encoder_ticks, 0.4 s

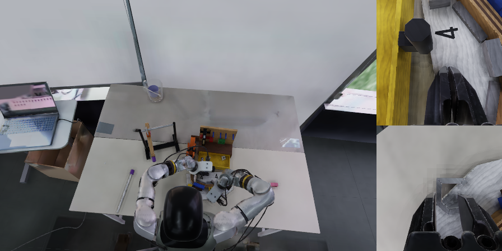R joints -80 -71 108 -10 12 -24 51, 167 -132 31, -30 26 -92, 62 78 1, 20. L joints -83 15 -100 35 -63 12 -33, 281 -102 21, -6 -64 -76, -100 8 0, 0. Camera -90 -17 1136, 51 2 -86, 4 -100 0
1134,1238,3281,1932,2182,1780,2631,20,1102,2219,915,2441,1337,2186,1671,0

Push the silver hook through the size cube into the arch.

1110,1213,3279,1911,2201,1780,2655,20,1050,2272,935,2334,1314,2236,1696,0
